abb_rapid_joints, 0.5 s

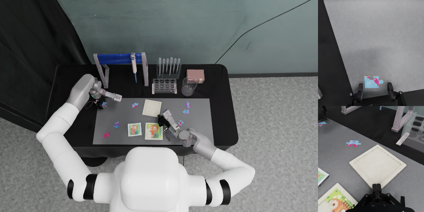R joints 21 45 -63 -106 45 13 -15, 415 -23 33, 65 60 -47, 67 -74 0, 0. L joints -73 45 86 -62 8 10 -75, 489 350 30, 0 1 -100, -99 12 0, 51. Camera 19 -30 1186, 38 1 -93, 4 -100 1
T_ROB_R: MoveAbsJ [20.6,45.4,-62.7,-105.8,45.0,12.7,-14.8], vmax, fine, tool0;
T_ROB_R: g_MoveTo 0.0;
T_ROB_L: MoveAbsJ [-72.8,45.0,85.9,-62.3,7.6,10.0,-74.5], vmax, fine, tool0;
T_ROB_L: g_MoveTo 50.6;

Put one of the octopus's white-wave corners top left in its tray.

T_ROB_R: MoveAbsJ [20.6,45.0,-62.9,-105.0,44.7,12.4,-14.5], vmax, fine, tool0;
T_ROB_L: MoveAbsJ [-72.6,44.4,86.0,-61.7,7.6,9.6,-73.9], vmax, fine, tool0;
T_ROB_L: g_MoveTo 45.7;
